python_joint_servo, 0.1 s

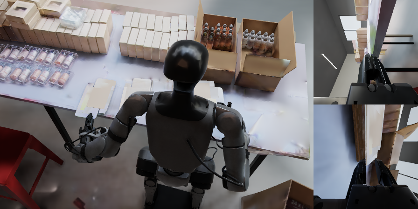R joints 36 -19 -1 -52 -62 -14 38, 181 -121 68, 76 35 -55, 54 13 83, 21. L joints 35 26 41 42 86 -47 75, 42 375 9, 97 24 -1, -1 -1 -100, 2. Camera -481 -44 1034, 53 14 -84, 26 -97 0
right.servo_j([0.635, -0.331, -0.020, -0.909, -1.087, -0.248, 0.657])
right.gripper.move(0.021)
left.servo_j([0.617, 0.459, 0.721, 0.732, 1.508, -0.826, 1.300])
left.gripper.move(0.002)

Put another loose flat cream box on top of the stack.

right.servo_j([0.635, -0.319, -0.029, -0.907, -1.087, -0.262, 0.662])
left.servo_j([0.709, 0.414, 0.785, 0.520, 1.396, -0.876, 1.134])
left.gripper.move(0.000)
